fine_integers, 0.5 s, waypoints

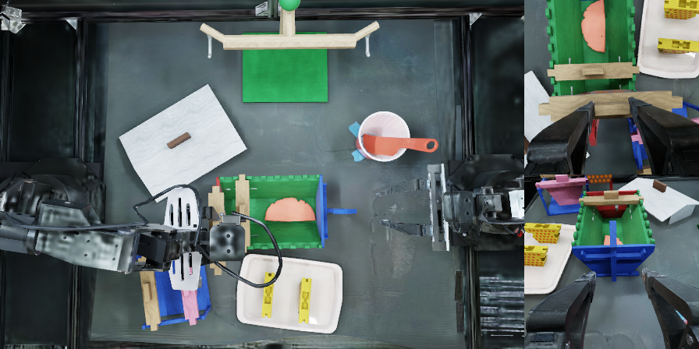R -9 -206 145, -3 95 -31, 100 3 -1, 44. L -45 96 202, 2 -41 -91, -100 -3 0, 33. Camera 5 0 900, 7 2 -100, -1 -100 -2
-927,-20607,14484,-14178,-14486,-10145,4359,-4540,9648,20243,20217,-19592,4422,3275

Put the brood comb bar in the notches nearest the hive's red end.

-996,-19539,10922,-15006,-15097,-9757,4438,-2682,9480,19701,20110,-19470,4572,0
